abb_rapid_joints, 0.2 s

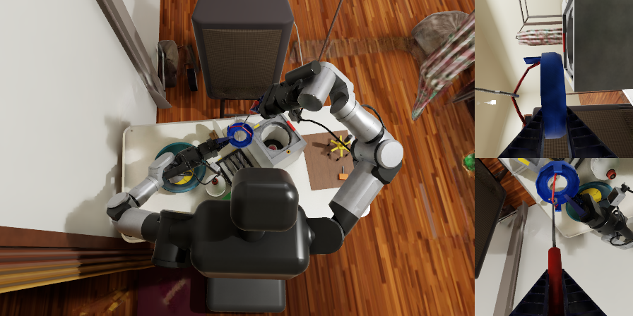R joints -103 -61 49 -90 -111 81 83, 421 -14 535, 19 50 -85, -93 36 1, 16. L joints -20 56 -42 -95 -2 -35 133, 407 70 279, 42 -91 0, 1 1 -100, 24. Camera -45 28 1403, 31 1 -95, 2 -100 -1
T_ROB_R: MoveAbsJ [-103.2,-61.3,48.9,-90.1,-110.6,81.1,83.4], vmax, fine, tool0;
T_ROB_R: g_MoveTo 15.9;
T_ROB_L: MoveAbsJ [-19.9,56.1,-41.5,-94.6,-2.0,-35.4,133.1], vmax, fine, tool0;
T_ROB_L: g_MoveTo 24.0;

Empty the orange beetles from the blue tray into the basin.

T_ROB_R: MoveAbsJ [-103.4,-61.6,48.6,-91.5,-110.7,80.9,84.8], vmax, fine, tool0;
T_ROB_R: g_MoveTo 0.0;
T_ROB_L: g_MoveTo 0.0;
